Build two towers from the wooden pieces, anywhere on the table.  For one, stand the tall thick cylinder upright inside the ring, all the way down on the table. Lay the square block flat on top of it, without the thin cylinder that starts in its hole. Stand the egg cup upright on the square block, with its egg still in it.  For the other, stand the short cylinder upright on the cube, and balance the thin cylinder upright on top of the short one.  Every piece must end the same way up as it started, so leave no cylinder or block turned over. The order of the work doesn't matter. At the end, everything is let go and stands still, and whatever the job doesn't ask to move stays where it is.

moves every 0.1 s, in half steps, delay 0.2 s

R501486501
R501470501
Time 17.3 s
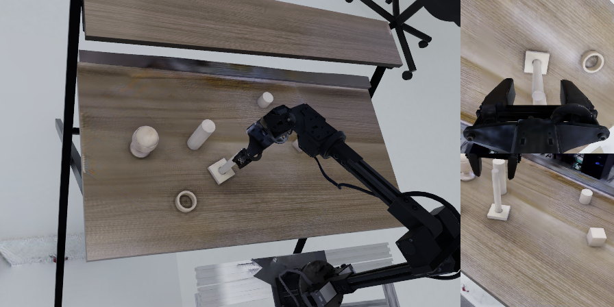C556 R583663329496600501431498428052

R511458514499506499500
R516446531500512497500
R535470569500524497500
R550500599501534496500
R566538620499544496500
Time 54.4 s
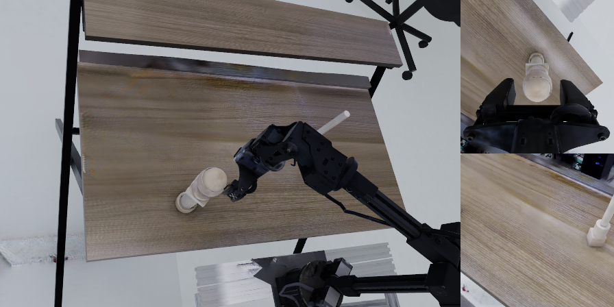C556 R568641306499600501446500416051

hold
hold
hold
hold
hold
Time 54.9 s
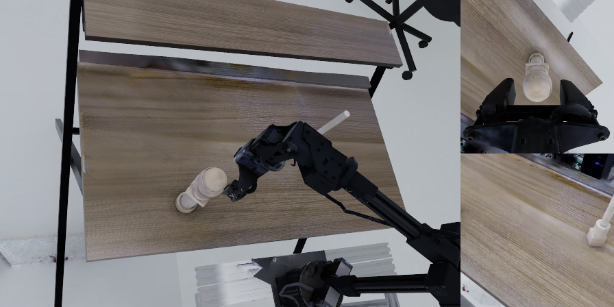C556 R568641306499600501446500416051

done
